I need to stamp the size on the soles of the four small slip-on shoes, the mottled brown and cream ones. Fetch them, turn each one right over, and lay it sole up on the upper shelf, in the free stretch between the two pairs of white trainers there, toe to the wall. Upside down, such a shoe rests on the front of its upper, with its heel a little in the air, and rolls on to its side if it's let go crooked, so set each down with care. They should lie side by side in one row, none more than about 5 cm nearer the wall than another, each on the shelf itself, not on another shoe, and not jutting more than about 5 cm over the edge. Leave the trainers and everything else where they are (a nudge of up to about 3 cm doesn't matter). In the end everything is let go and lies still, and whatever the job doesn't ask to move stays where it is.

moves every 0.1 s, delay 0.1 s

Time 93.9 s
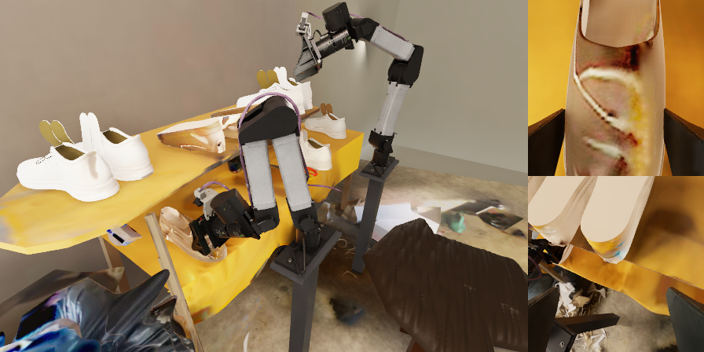C527 R527539506412546493514541590086 L454639418422540548552499585074

R537489487469473492500 L528468518502532520490
R540483487469473493500 L529462526502537525490
R543480488469473493500 L532463538502541527490
R544477488469474494500 L534464545501543529490
R541474488471475497500 L534468552501543529490
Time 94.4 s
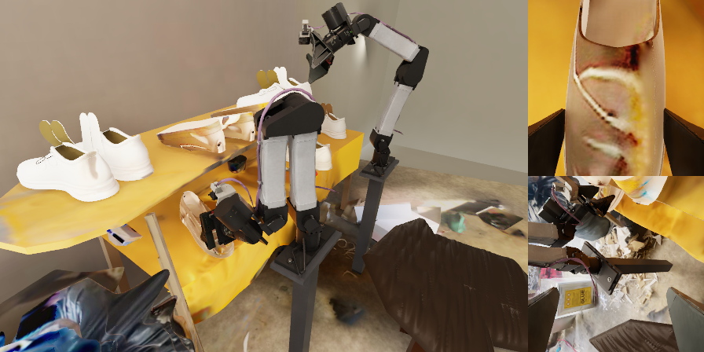C527 R542538509426549454503571570086 L464632423437527573577509563074

R540473489473477500500 L534471557501543530490
R535474490476479502500 L536477562501543528490
R532475491478482503500 L539484563501541525490
R525477492482485505500 L543491562501538521490
R520480494485488505500 L544495559501534519490
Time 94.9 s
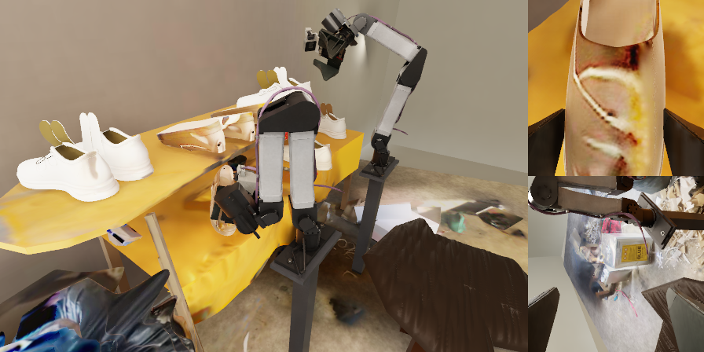C527 R553533508438538431499587549086 L472626443469516594591535524074

R514484496490491505500 L548498556500531517490
R508488497493494505500 L550502553499527515490
R504490498495495505500 L551499550499523515490
R503492499496497504500 L551497547499519515490
R502493500497497503500 L553490544501516515490
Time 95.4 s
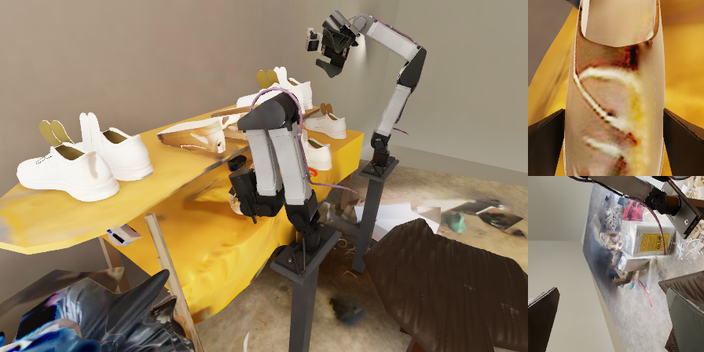C527 R557530507443531424494591541086 L490626468505515599583555487074

R502494500497498503500 L554485541502514516490
R501495500498498502500 L556476536505512517490
R500496500 L554464532510511519490
R500498500 L552452523515511521490
L552448515517511520490
